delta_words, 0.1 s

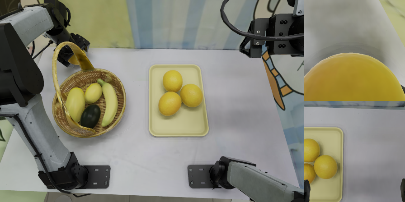R 252 278 245, -2 88 48, 100 1 2, 98. L -324 551 433, -8 98 17, 59 -9 80, 87. Camera 577, -1 92 38, 100 1 0

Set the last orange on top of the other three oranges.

R right 0 open 1 L left 3 up 3 near 1 tipaway 0 close 8
